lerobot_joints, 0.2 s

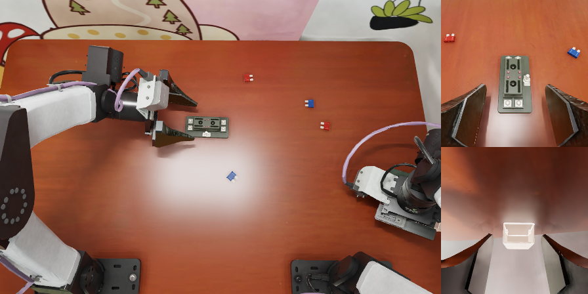R joints -30 82 32 -38 21 -95, 123 -429 18, -16 -33 -93, 91 -42 -1, 60. L joints -6 113 55 -15 77 71, 317 58 50, -4 -98 -21, -100 3 3, 74. Camera 103 -9 675, 24 0 -97, 1 -100 0
{"right_j1.pos": -29.7, "right_j2.pos": 82.4, "right_j3.pos": 32.0, "right_j4.pos": -38.2, "right_j5.pos": 21.4, "right_j6.pos": -95.1, "right_grip.pos": 68, "left_j1.pos": -5.9, "left_j2.pos": 113.0, "left_j3.pos": 55.1, "left_j4.pos": -15.1, "left_j5.pos": 77.4, "left_j6.pos": 71.2, "left_grip.pos": 85}

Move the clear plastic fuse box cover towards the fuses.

{"right_j1.pos": -29.7, "right_j2.pos": 82.4, "right_j3.pos": 32.0, "right_j4.pos": -38.2, "right_j5.pos": 21.4, "right_j6.pos": -95.1, "right_grip.pos": 66, "left_j1.pos": -5.9, "left_j2.pos": 113.0, "left_j3.pos": 55.1, "left_j4.pos": -15.1, "left_j5.pos": 77.4, "left_j6.pos": 71.2, "left_grip.pos": 85}
